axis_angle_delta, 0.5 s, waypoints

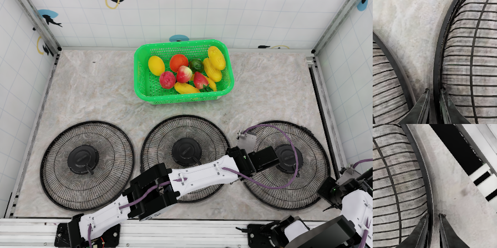R 136 -477 25, 23 -18 -96, -63 -77 0, 10. L 267 -189 19, 52 -11 -85, -26 -97 -3, 11. Camera -1 -5 857, 42 0 -91, 1 -100 0

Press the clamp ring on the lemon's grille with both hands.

right position: 0.0 0.0 0.0; rotation: -0.34 0.94 0.01 0.2; gripper: 1.0
left position: 0.5 -0.4 0.2; rotation: -0.55 -0.83 0.00 1.9; gripper: 1.0
